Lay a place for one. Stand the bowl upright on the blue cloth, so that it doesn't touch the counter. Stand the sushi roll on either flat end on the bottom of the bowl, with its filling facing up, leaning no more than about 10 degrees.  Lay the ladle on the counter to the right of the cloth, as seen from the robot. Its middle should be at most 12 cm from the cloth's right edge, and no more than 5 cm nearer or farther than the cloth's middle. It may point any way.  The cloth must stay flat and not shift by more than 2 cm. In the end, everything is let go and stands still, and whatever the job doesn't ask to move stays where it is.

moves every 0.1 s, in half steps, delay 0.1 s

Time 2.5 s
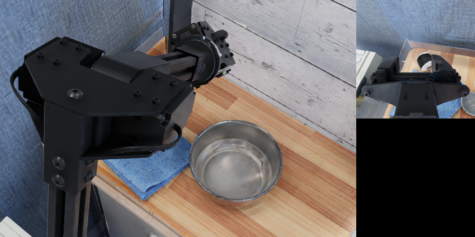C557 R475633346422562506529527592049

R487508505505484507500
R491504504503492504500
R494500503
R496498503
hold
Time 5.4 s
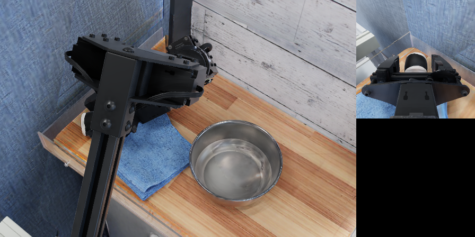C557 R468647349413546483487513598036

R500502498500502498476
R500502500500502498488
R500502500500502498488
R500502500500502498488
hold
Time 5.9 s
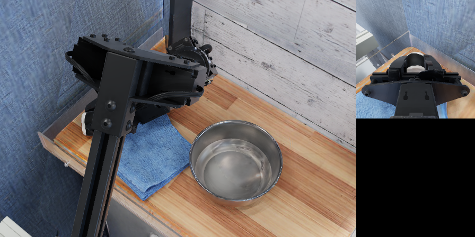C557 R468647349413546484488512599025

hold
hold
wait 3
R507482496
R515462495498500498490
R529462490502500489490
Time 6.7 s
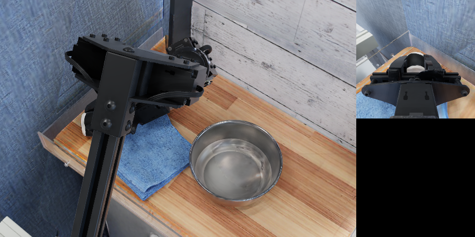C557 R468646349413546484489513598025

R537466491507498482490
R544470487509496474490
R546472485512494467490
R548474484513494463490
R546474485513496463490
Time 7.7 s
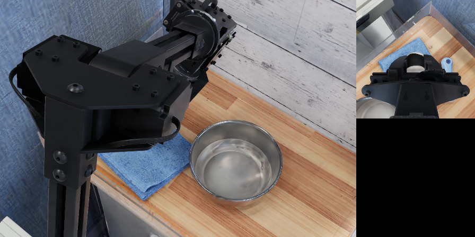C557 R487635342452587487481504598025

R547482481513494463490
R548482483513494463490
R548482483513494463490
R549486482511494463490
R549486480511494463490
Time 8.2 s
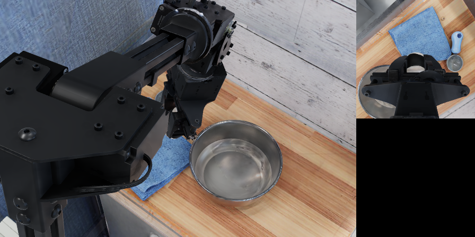C557 R499633338483598495475501597025

R549490480511494465490
R547490481511494465490
R547496481513496463490
R547498481513496465490
R545506479511494465490
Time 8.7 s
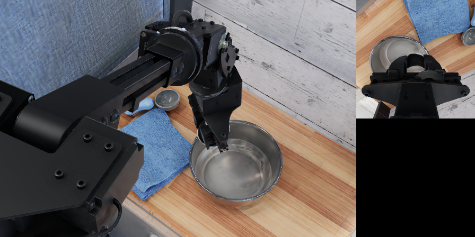C557 R510632334515599506469499595025

R543510481510494466490
R526508487504496481490
R517510491502500489490
R517514493502500489490
R513518491500498492490
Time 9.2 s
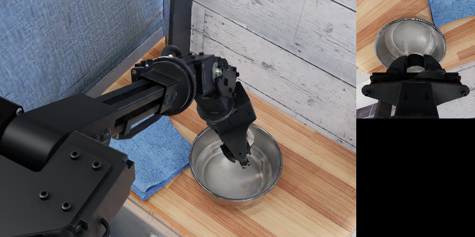C557 R516635332532594512466499594025

R513516491501498494490
R513516493
R511516492499502496490
R511514494499502494490
R511516494499500494490
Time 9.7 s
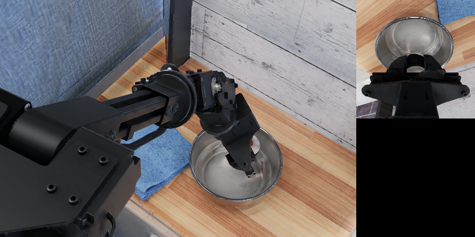C557 R518638331537592514465499594025

R509512496
R505506495
R506502497
R506500497
R506502497
R506502497
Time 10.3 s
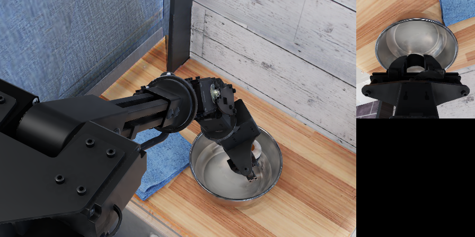C557 R519640330538591514465500594025

hold
hold
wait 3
R496512503
R495522505500498500490
R491526504
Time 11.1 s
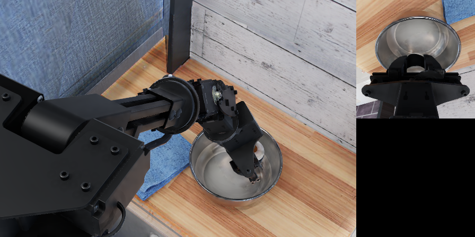C557 R520642330539591514466500594025

R493522504
R493516504498496500490
R494514503
R494516501
R496516503
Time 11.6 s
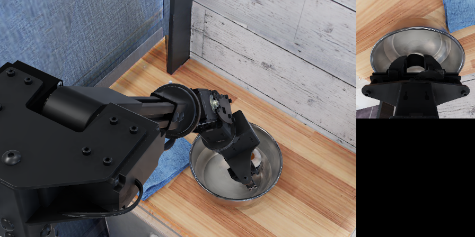C557 R520646330539591514466500594025

R496514503
R496508501500498500522
R496502503500498500522
R496500501500498500515
R496500503
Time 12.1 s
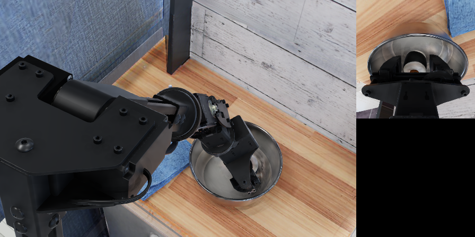C557 R520648330539591514465501594045

R496500503
R496500503
hold
hold
hold
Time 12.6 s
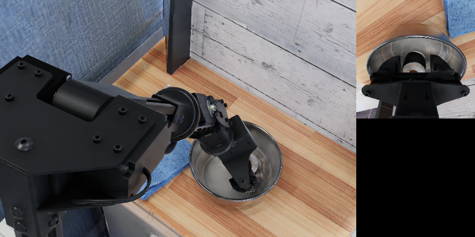C557 R519648331539591514465501594045

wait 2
R503468506
R506438509504502497500
R505438507500504502481
R505444507495500507481
R493458518485498517489
R481462530478496523500
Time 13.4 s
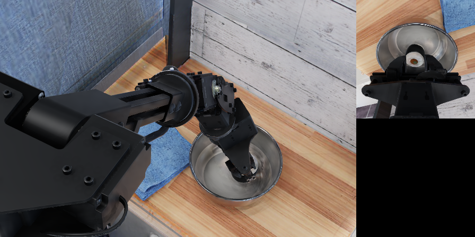C557 R517638330531595506462507592027

R475476540476494523500
R473488540480492522500
R474498534483492520500
R488500521490496510500
R491506514493500507500
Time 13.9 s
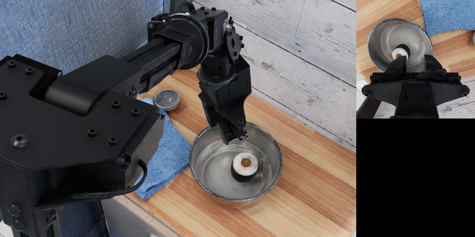C557 R513634338516598493456514589027

R490510512492500510500
R491512514492498510500
R490512512493498507500
R490508512493498507500
R488506513493498507500
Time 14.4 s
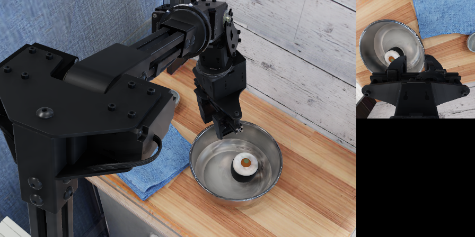C557 R511637341511599487454517587027

R490508512493498507500
R491506508495500507500
R496502503
hold
R496498503
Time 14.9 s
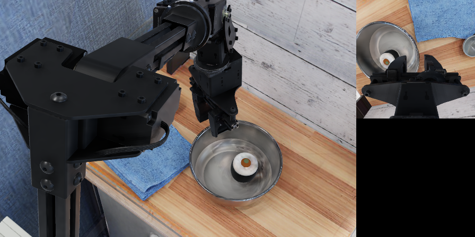C557 R510638342508598484453518587027

hold
hold
hold
hold
hold
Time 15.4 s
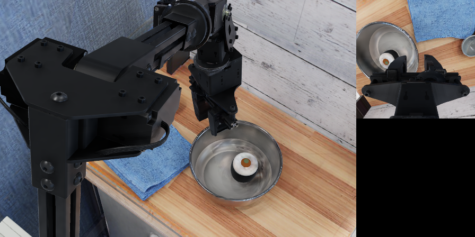C557 R510638342507598484453518587027

R505522493
R511542486500502498500
R509542486
R506532487
R504522491
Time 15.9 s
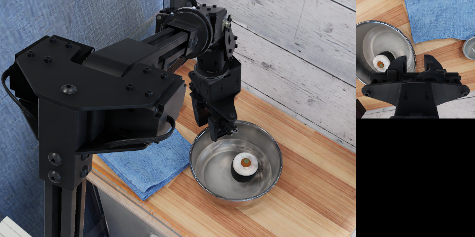C557 R510643343507599485453517587027

R505516493
R505510493500502498473
R505506493500502498473
R505502495500502498487
R505504495500500498495
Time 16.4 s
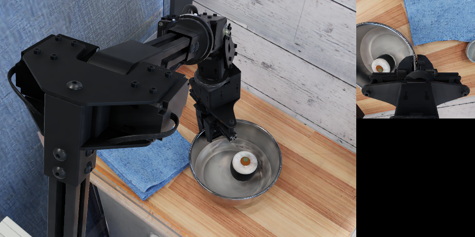C557 R510645342507599485453517587006

R505504495500500498495
R505502495500500498495
R504484501502500500495
R504466507504500499495
R503456506
R501452504
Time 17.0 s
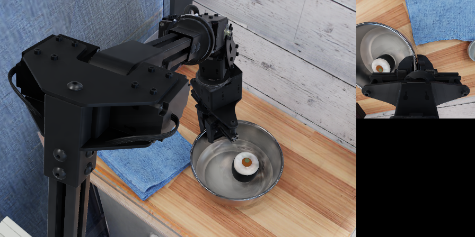C557 R510643341507598483454518587006

R500464502
R501478506
R501488504
R501490504
R501490504
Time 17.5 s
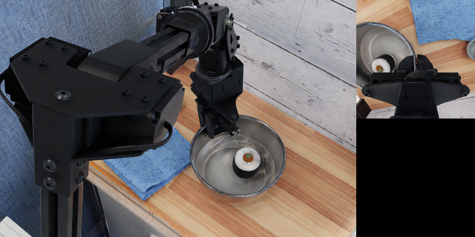C557 R510640341507598483453518587006

R501492504
R500494502
hold
hold
hold
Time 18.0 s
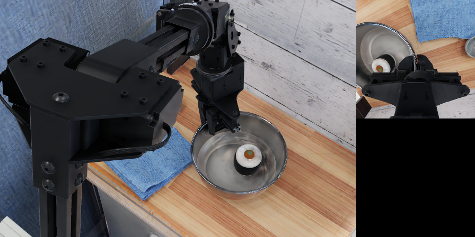C557 R511639341508598484453518587006

hold
R470500504
R438502506496500503495
R442500503
R433496511
R427494510
R433494511
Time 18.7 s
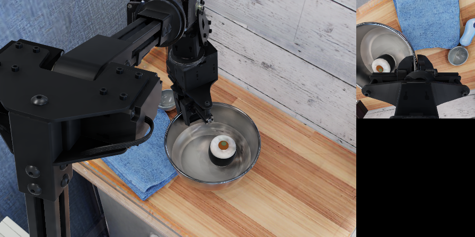C557 R499636345508599485455517588006

R428496516
R430498518
R436500519
R458504512
R473518505
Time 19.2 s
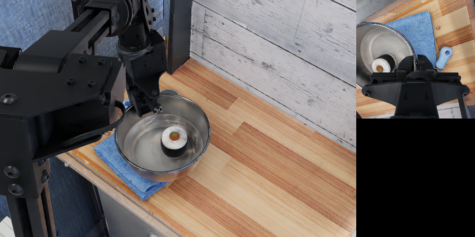C557 R485635348508598484453518587006

R476528501
R479534496
R479530498
R484524499
R487520496
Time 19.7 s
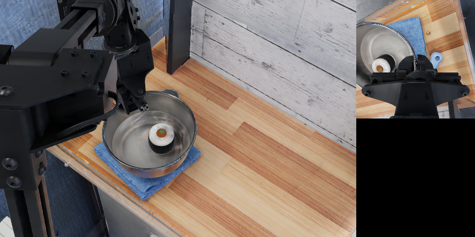C557 R482638349508599486453516587006

R493520497
R495522497
R497526494498498498495
R499526494
R497520494498500498519
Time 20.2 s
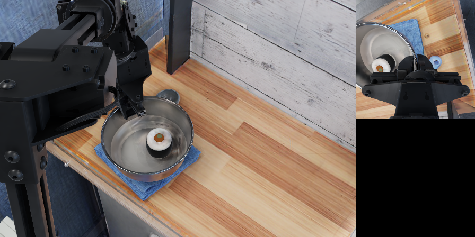C557 R482641349508599486453516587006

R497512496498500498519
R495510497498500498514
R497510496
R497510496
R497510496
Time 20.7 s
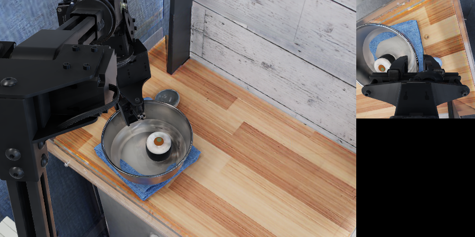C557 R482642349508599485454517587023

R497508496
R499506496
hold
hold
hold
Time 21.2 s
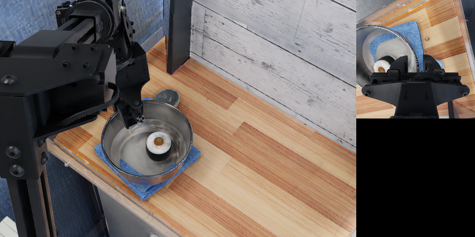C557 R481643349508598485454518587023

hold
R498472509502498502500
R495446515505498503500
R501444514
R509450515507500503500
R518456517507498505526
R527460523509494506526
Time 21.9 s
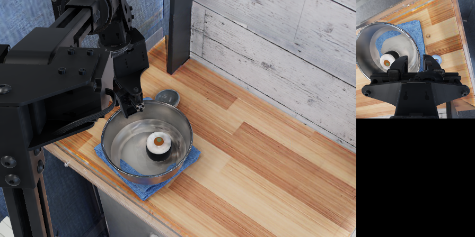C557 R482636350508598484450518585034

R543478534512492508515
R558494544514492507500
R547500533509496506500
R534514520505500505500
R526520517507496505500
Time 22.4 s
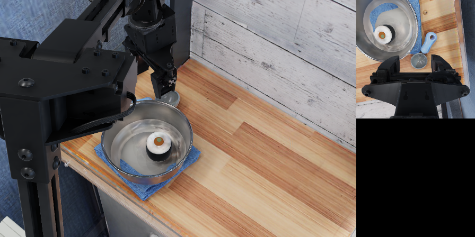C557 R491634357504600492443509582048

R519528513505494505500
R515532503503498506500
R510524500503498506500
R506520501
R507518503503500504500
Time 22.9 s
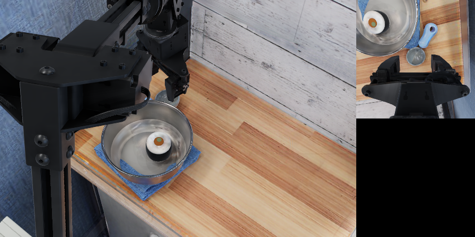C557 R494639360502600498439503579048

R506520501
R506516499501500504500
R504514501
R504516501503500504500
R504516501
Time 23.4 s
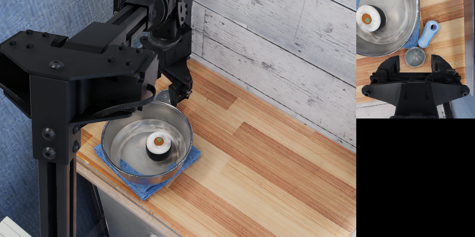C557 R495643360501600499438501578048

R504510499
R502504500
hold
hold
hold
R504514501501500504500
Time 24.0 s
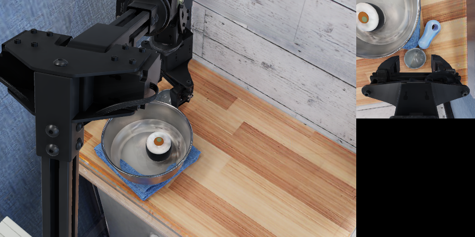C557 R495645360500600499438501578048

R508530500
R508534500
R502528498
R500518498
R500512498
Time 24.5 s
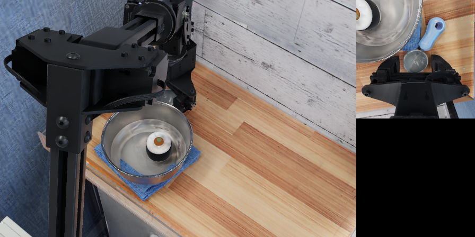C557 R496651360499600499438500578048

R498508500500500502460
R500502500500500500460
R502500500500500500471
R500500500500500500471
R500500500500500500471
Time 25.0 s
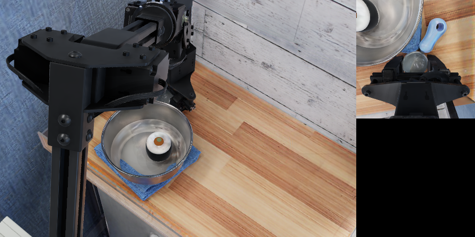C557 R496651360499600500437500578035

R504480507504500499490
R503458514506500499490
R504448511
R503448506
R501464506
R501482506
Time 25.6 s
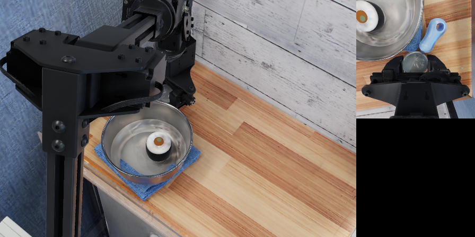C557 R495646360499600499437500578035

R500490502
R502490502
R500490502
R501492504
R500494502
hold
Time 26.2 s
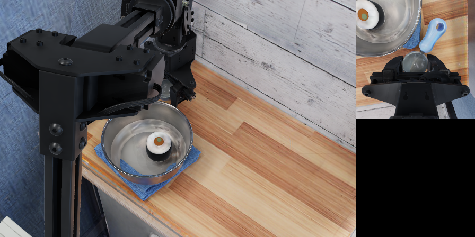C557 R496645361499600500437500578035

hold
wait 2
R503478495
R505456493
R507454484500502500490
R509464474498500500490
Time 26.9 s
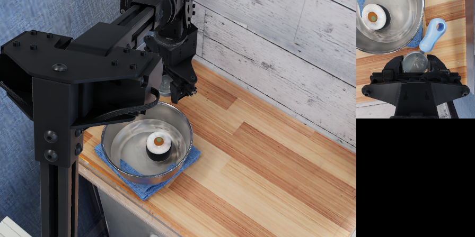C557 R496639359499600499438500578035

R520470455
R528468448
R535478438
R542486435502504500490
R542492435504504499490
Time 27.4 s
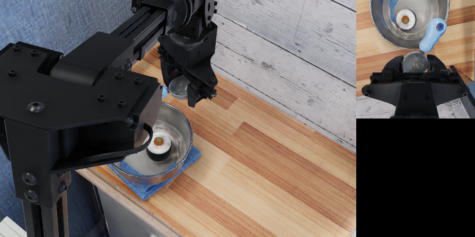C557 R503631347499600499436500577035

R542498435504506499490
R540504435
R540508433
R526506458
R526514458
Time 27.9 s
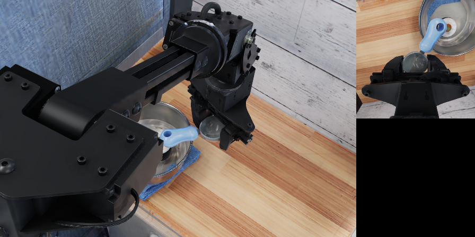C557 R512631333499600500438499578035

R531526449
R523524453
R521536461498506500490
R515550471
R509550474496502503490
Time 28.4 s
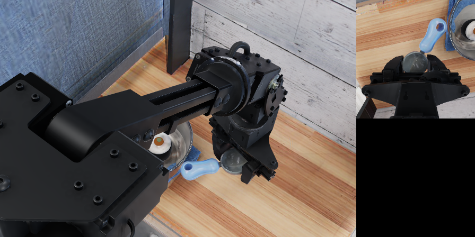C557 R517637325501600502437498578035

R504548479495502505490
R500542492
R497538494
R496534493
R496530493
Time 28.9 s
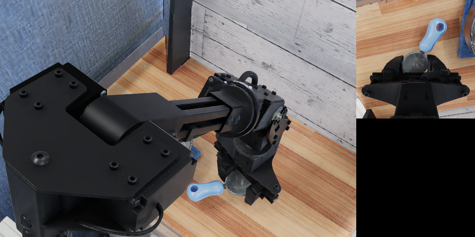C557 R518645322499600501437499578035

R497522494
R497522496
R497522496
R495524495
R495522495
